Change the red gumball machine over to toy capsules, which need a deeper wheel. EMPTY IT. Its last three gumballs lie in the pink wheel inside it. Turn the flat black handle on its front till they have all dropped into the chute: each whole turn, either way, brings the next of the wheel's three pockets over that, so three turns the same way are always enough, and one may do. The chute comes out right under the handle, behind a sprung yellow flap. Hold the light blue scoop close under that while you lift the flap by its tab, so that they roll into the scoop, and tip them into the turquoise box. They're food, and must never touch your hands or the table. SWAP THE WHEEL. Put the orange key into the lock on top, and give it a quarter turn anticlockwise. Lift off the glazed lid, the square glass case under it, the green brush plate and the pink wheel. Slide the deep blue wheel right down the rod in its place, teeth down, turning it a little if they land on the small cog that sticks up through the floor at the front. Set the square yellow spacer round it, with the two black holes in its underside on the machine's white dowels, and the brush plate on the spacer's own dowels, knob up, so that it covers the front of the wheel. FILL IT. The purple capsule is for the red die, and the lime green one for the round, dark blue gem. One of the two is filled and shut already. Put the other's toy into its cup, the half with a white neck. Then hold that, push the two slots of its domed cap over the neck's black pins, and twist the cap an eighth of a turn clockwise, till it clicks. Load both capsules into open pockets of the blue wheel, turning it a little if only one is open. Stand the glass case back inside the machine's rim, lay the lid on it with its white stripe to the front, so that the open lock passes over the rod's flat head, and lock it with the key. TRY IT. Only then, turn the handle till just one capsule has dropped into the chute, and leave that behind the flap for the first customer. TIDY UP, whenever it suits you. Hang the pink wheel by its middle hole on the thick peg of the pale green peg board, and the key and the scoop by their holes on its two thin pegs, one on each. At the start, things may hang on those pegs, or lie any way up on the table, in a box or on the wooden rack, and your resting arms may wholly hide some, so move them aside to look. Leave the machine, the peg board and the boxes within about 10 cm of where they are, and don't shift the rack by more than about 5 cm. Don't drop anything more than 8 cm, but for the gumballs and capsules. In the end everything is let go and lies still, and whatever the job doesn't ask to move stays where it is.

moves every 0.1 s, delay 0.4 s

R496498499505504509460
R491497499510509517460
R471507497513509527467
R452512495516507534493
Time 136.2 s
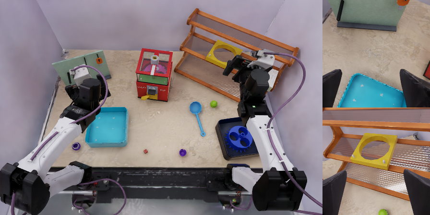C562 R582663390515508599597520484090 L429690373465541584591493542090

R442517493517506538500
R441518493517507541500
R442518495517508543500
R443519495516508544500
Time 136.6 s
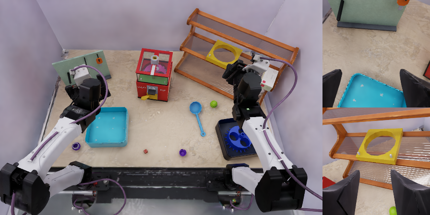C562 R572670389516507598592536482045 L429690373465542584591493542090

R443520495516508545500
R443521494515508545500
R443523494514508545500
R443525493513508544500
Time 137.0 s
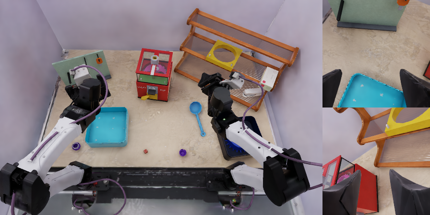C562 R548683386513506599575565486045 L429690373465542584591493542090

R443525493512508543500
R440522496512507543500
R438517498512506541500
R440518498510505537500
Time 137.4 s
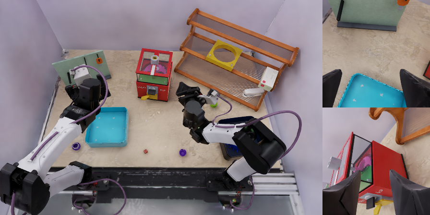C562 R525700382512506599551585489045 L429690373465542584591493542090

R452515498508504530500
R462511499506504524500
R477504501504504517500
R486500503503504512500
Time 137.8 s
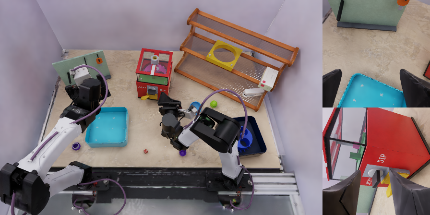C562 R506712380512504599526596493045 L429690373465542584591493542090

R494497503502503508500
R497497502502503505500
R499498502501502504500
R499498503501502503500
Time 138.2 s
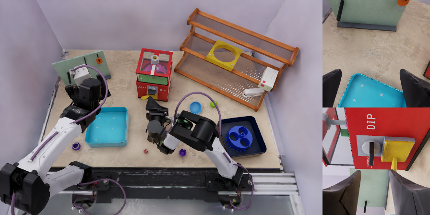C562 R493718378511502599507600497045 L429690373465542584591493542090

R498498503501502503500
R498498503
R498498502
hold
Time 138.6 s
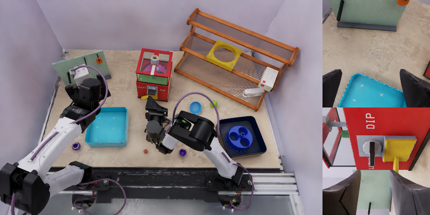C562 R493718379513501599503600498045 L429690373465542584591493542090

hold
hold
hold
R500500507500499502500
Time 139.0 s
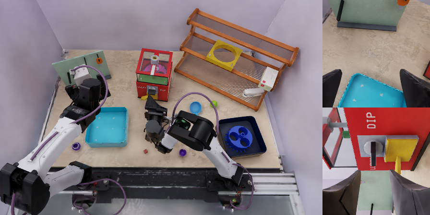C562 R492717379514501599501600499045 L429690373465542584591493542090

R501500512501499504500
R500499515501499505500
R501500516501499504500
R501500515500498503500
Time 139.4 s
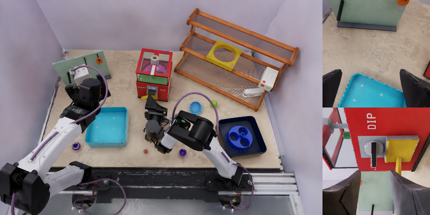C562 R492717379515501599500600499045 L429690373465542584591493542090

R500500513
R499501512
R499502512
R499503512499498498500
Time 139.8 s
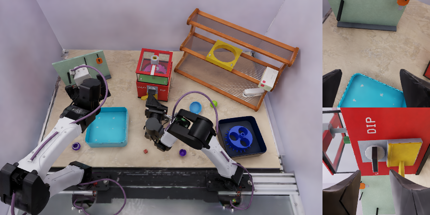C562 R493717383516500599495600501045 L429690373465542584591493542090

R498504509499498497500
R498505506499498497500
R498505504499497497500
R498504503499498497500
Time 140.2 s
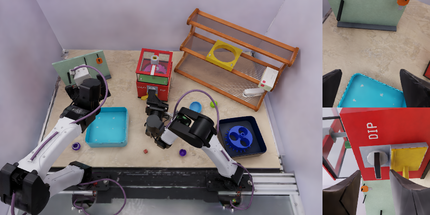C562 R493716386516500599492600501045 L429690373465542584591493542090

R499503503499498497500
R499503503499498497500
R499503503499498497500
R500502502499499498500
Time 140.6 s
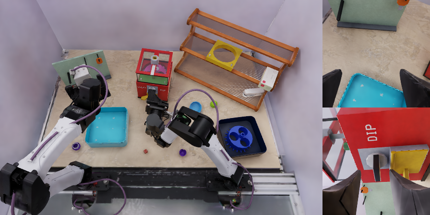C562 R493716387516500599492600501045 L429690373465542584591493542090

R500502501
R499502500
hold
hold
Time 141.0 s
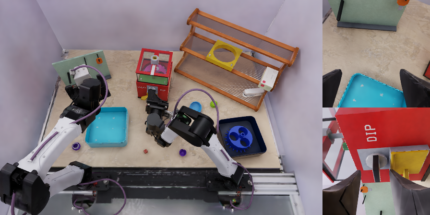C562 R493717388514500599493600501045 L429690373465542584591493542090

hold
R500499499500500500460
R500499499500500500460
R500499500500500500468
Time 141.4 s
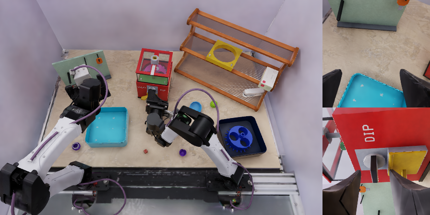C562 R493717388514501599494600500045 L429690373465542584591493542090

R500500499500500499491
R500500499500500499491
R500500499500500499491
R501504500497500481491
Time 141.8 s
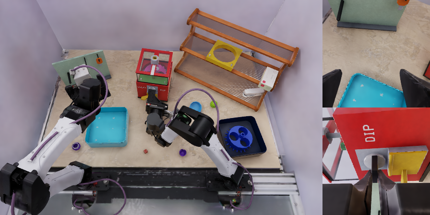C562 R493717388514500599494600500009 L429690373465542584591493542090

R501509499493500463491
R502508499490500444491
R504507499488501431491
R504505499487501423491
R505504499486501420491
R504503499486501419491
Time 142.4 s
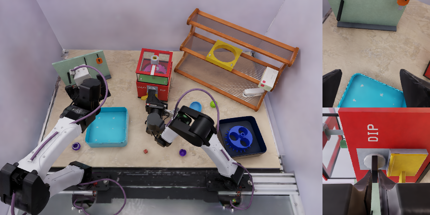C562 R493717388514500599508600499009 L429690373465542584591493542090

R505502499486501419491
R504501499487501419491
R504500499487501420491
R503499499487501420491
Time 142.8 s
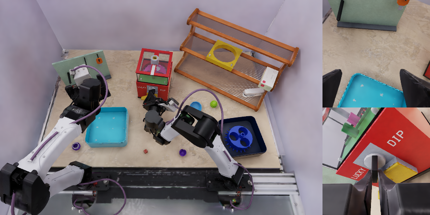C562 R493717388514500599566574491009 L429690373465542584591493542090

R502497499488502422491
R501496499489502423491
R501496499490502424491
R499496499491501429491
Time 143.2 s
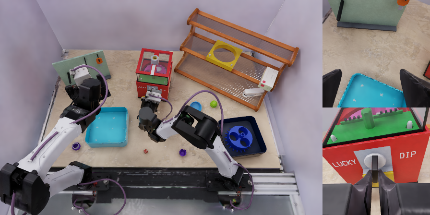C562 R492716388514501599599509486009 L429690373465542584591493542090

R498496500491501434491
R498497500493501446491
R497498500494501456491
R497499500497500471491
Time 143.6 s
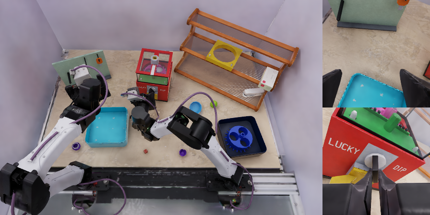C562 R492716388514501599578439489009 L429690373465542584591493542090

R497500500498500482491
R497499500500500492491
R497499500
R497499500
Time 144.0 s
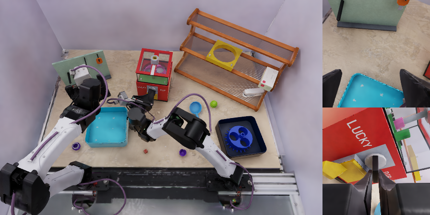C562 R491717388515501599535406495009 L429690373465542584591493542090

R497499500502500503491
R497499500502500504491
R497499500502500505491
R497499500501499504491
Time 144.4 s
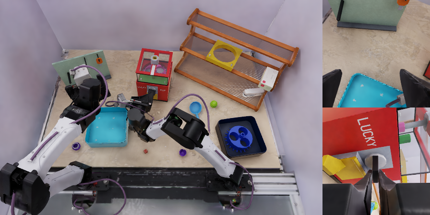C562 R491717388515501599520402498009 L429690373465542584591493542090

R498499500501499504491
R498499500501499503491
R498499500501499503491
R498499500501499503491
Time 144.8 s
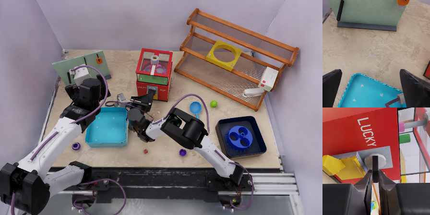C562 R491717388516500599521402497009 L429690373465542584591493542090

hold
R499499501501499502531
R499499501500499501531
R499499500500499501528
R501501499
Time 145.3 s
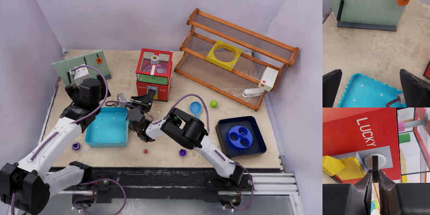C562 R491717388516500599522403496009 L429690373465542584591493542090

R503501499
R503501499
R503501499
R504501490499503499500
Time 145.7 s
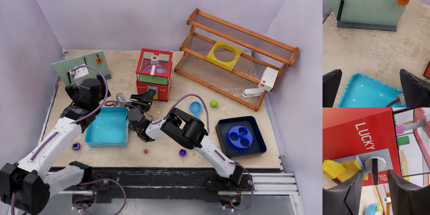C562 R490716388514499599526403496039 L429690373465542584591493542090

R506501481500505500500
R509512471496502508500
R511523462493499515500
R529523464489499526500
R543511470488500535500
R556502474486501544500
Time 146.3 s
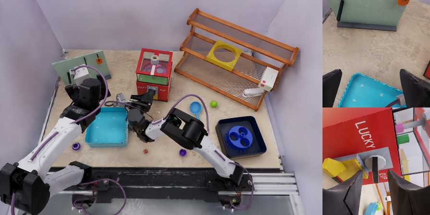C562 R490718386515500599527404496039 L429690373465542584591493542090

R562502477485501548500
R566510476483501548500
R566518474481499547500
R564522471479498544500
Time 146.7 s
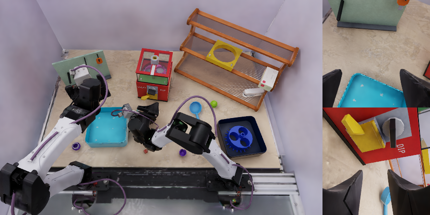C562 R499724374509515599549413509039 L429690373465542584591493542090

R561522469479496542500
R557519471481497539500
R555519471483497535500
R546516477486498528500
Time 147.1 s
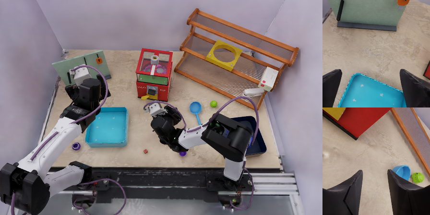C562 R522725367499532595581445520039 L429690373465542584591493542090

R539514481489499522500
R525510487493499514500
R518510489495500508500
R509510491496499503500
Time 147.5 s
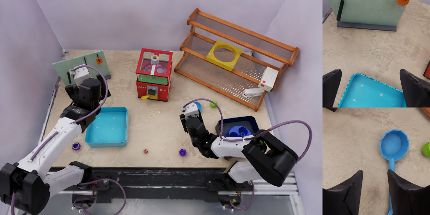C562 R544728360488543589596482522039 L429690373465542584591493542090

R506510492497499501500
R505509494
R505509494
R506507495
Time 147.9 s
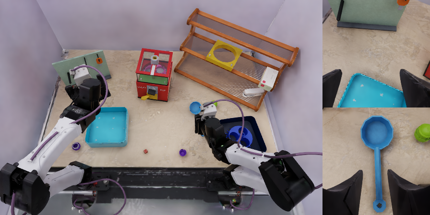C562 R550728358483544588598496521039 L429690373465542584591493542090

R506506496
R505505497
R503501499
hold
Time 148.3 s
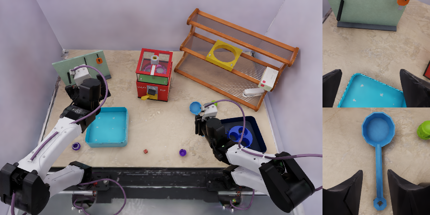C562 R550729358482545587597497522039 L429690373465542584591493542090

hold
R500498501
hold
hold
